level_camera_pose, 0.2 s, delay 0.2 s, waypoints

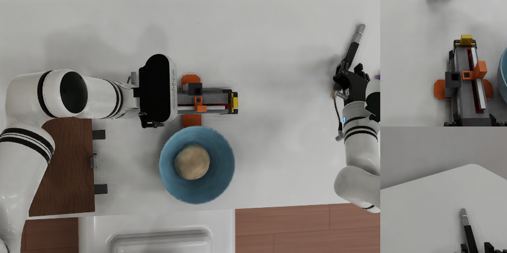R 549 824 123, 32 61 73, 91 1 -41, 28. L 126 808 37, 54 84 1, 2 0 -100, 44. Camera 854, 22 98 -1, 98 -22 0
R637706281532561573591501459028 L531702259554584501502500400044

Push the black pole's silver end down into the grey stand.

R638708283531561573592502460027 L532702259553585501502500400000
